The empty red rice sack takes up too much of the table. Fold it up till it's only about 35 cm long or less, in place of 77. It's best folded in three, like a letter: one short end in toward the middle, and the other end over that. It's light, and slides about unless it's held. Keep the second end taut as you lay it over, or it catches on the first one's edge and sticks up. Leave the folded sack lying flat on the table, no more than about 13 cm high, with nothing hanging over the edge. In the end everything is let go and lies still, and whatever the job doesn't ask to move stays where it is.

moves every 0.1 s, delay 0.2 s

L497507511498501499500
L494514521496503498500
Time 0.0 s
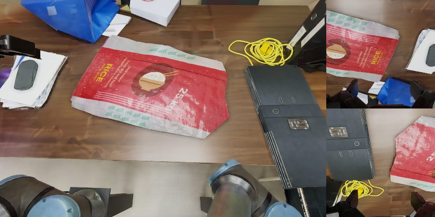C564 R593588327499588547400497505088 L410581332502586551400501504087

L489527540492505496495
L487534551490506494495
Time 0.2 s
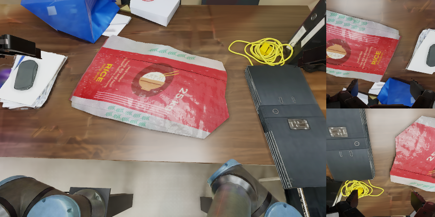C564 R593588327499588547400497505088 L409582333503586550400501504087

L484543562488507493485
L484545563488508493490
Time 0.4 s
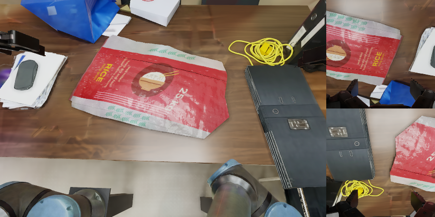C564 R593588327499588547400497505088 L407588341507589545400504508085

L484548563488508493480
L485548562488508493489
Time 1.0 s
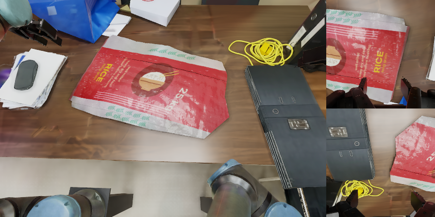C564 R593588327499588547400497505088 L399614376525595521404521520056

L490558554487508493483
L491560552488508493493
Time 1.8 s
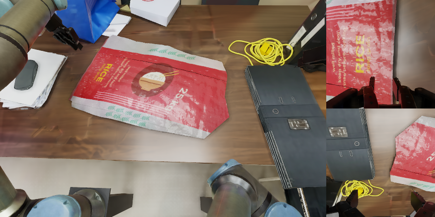C564 R593588327499588547400497505088 L394658412540591488414542527033

L506521500
L503510500
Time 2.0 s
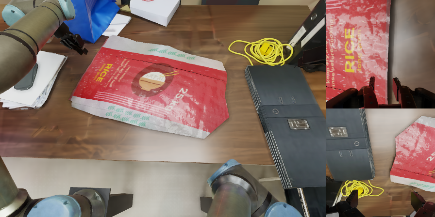C564 R593588327499588547400497505088 L395668414541591488414542528033

hold
hold
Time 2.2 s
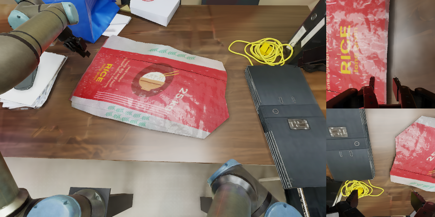C564 R593588327499588547400497505088 L396672414541591488414542527033

hold
L503505498
L505509496499499500500
L508516495
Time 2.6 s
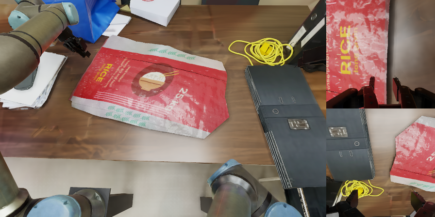C564 R593588327499588547400497505088 L396672414541591488414542527033

L509519495500498500500
L509519497
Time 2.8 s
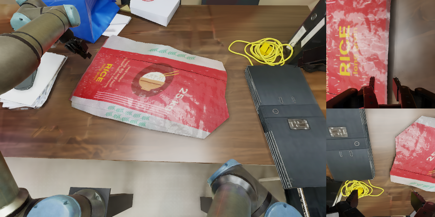C564 R593588327499588547400497505088 L397674413541590487414543527033

L507515497
L504507500500500500481
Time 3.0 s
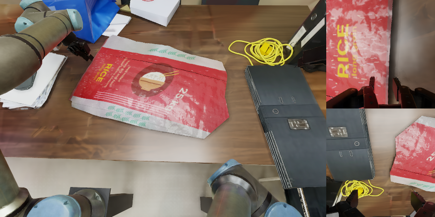C564 R593588327499588547400497505088 L399678412541590488413543526033

L502504499500500500481
L501501500500500500469
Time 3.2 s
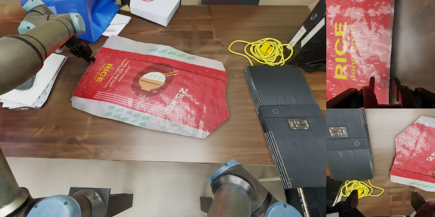C564 R593588327499588547400497505088 L400680412541591488413543526033

L501499500500500500484
L501499500500500500487
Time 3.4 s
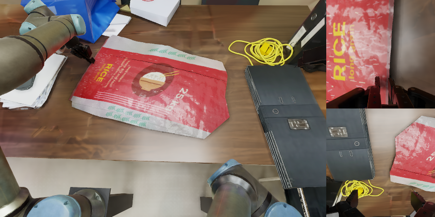C564 R593588327499588547400497505088 L400681412541590488413543526015

L500499500500500500492
L500499501500500500492
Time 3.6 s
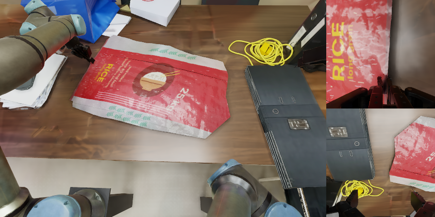C564 R593588327499588547400497505088 L400681412541590488413543525009

L500499500500500500492
hold
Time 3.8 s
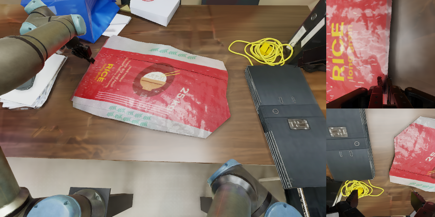C564 R593588327499588547400497505088 L400681412541590488413543525009

hold
hold
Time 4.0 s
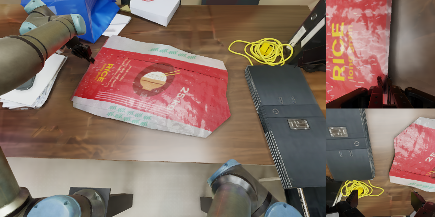C564 R593588327499588547400497505088 L400681412541590488413543525009

hold
L500490500501500504492
